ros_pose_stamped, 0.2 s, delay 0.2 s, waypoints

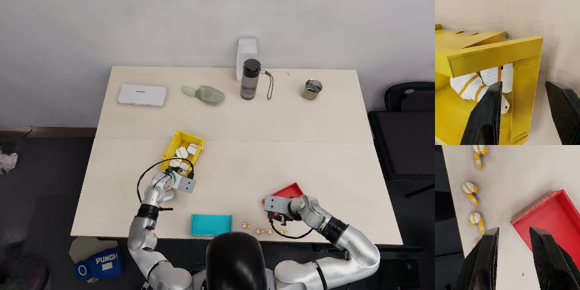R 208 -171 81, 6 36 -93, 97 -23 -3, 27. L 386 168 33, 41 -21 -89, -79 40 -46, 38. Camera 49 33 998, 43 -2 -90, -6 -100 -1
right_pose: {position: {x: 0.2084, y: -0.1714, z: 0.0805}, orientation: {x: -0.772, y: -0.608, z: -0.138, w: 0.126}}
right_gripper: {position: 0.0266}
left_pose: {position: {x: 0.3858, y: 0.1680, z: 0.0328}, orientation: {x: -0.510, y: 0.827, z: -0.202, w: 0.123}}
left_gripper: {position: 0.0379}

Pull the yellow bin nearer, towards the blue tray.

right_pose: {position: {x: 0.2088, y: -0.1713, z: 0.0806}, orientation: {x: -0.771, y: -0.610, z: -0.140, w: 0.122}}
right_gripper: {position: 0.0267}
left_pose: {position: {x: 0.3861, y: 0.1667, z: 0.0326}, orientation: {x: -0.507, y: 0.828, z: -0.205, w: 0.122}}
left_gripper: {position: 0.0090}
